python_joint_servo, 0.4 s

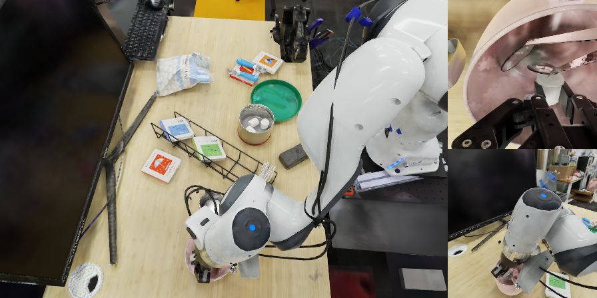R joints 28 35 5 -111 -36 163 62, 575 378 47, 34 5 -94, -6 100 4, 22. Camera 497 466 854, 3 -46 -89, -100 -8 0
arm.servo_j([0.495, 0.614, 0.080, -1.931, -0.628, 2.841, 1.074])
arm.gripper.move(0.022)

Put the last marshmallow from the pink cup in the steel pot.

arm.servo_j([0.492, 0.603, 0.084, -1.948, -0.624, 2.834, 1.069])
arm.gripper.move(0.021)
